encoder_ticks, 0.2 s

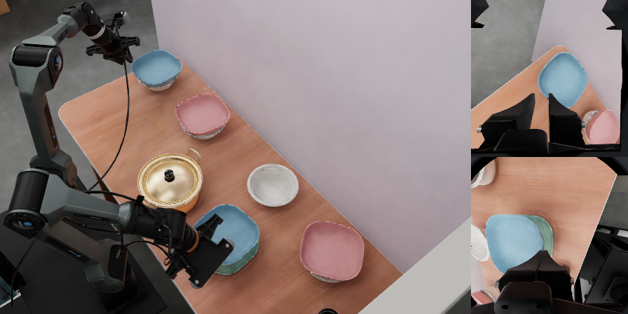R joints -35 67 -29 17 44 36, 191 -227 80, 33 4 -94, -93 -17 -33, 2. L joints 43 107 -85 -18 57 1, 346 431 127, 39 4 -92, 73 -62 29, 25. Camera -38 -667 1086, 36 49 -79, 81 -59 0
1646,2807,1719,2245,2549,2455,2,2541,3263,1077,1838,2694,2061,25

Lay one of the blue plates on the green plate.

1646,2807,1720,2246,2548,2454,0,2554,3289,1050,1826,2714,2060,25
